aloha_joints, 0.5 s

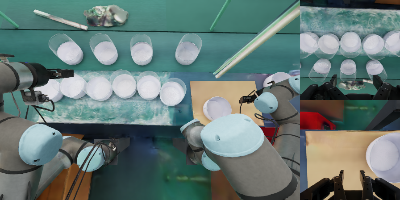R joints 30 -97 127 -121 -90 -60, 308 -575 134, 0 0 -100, 0 100 0, 44. L joints 73 -127 112 -102 -82 -15, 368 368 429, 48 0 -88, 0 100 0, 88. Camera 140 8 910, 23 0 -97, 0 -100 0
[1.268, -2.216, 1.958, -1.787, -1.429, -0.268, 1.00, 0.521, -1.686, 2.223, -2.112, -1.570, -1.049, 0.50]

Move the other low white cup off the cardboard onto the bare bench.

[1.268, -2.216, 1.958, -1.787, -1.429, -0.268, 1.00, 0.521, -1.841, 2.410, -2.143, -1.570, -1.050, 0.50]
